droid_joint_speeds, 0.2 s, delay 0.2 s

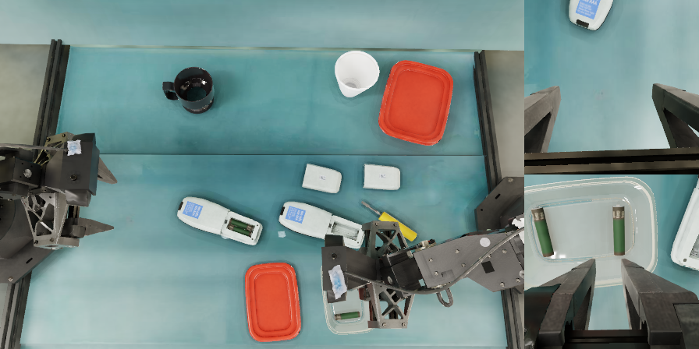R joints 18 -2 41 -6 39 21, -84 -153 61, -1 22 -98, 100 2 0, 18. L joints 2 -44 56 0 50 0, 10 240 157, 2 -46 -89, -100 -4 0, 66. Camera -144 7 835, 29 1 -96, 2 -100 0

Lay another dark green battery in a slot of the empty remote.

[0.16, 0.11, 0.05, -0.53, -0.12, 0.51, 0.72, 0.00, 0.00, 0.00, 0.00, 0.00, 0.00, 0.01]
